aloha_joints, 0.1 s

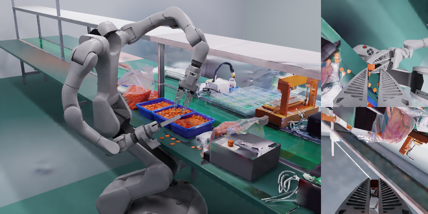R joints -104 -21 -25 -76 147 -59 39, 426 -60 200, 81 37 45, -23 91 -34, 21. L joints -34 12 126 -80 -88 50 -54, 427 -44 239, -27 -26 -92, -93 -16 32, 31. Camera 908 -1672 869, -32 88 -34, 94 34 0
[-0.589, 0.203, 2.201, -1.404, -1.537, 0.879, -0.935, 0.25, -1.810, -0.362, -0.442, -1.332, 2.566, -1.028, 0.685, 0.17]

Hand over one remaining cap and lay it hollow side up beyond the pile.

[-0.593, 0.231, 2.218, -1.512, -1.490, 0.827, -0.867, 0.29, -1.693, -0.505, -0.371, -1.308, 2.493, -0.989, 0.592, 0.16]
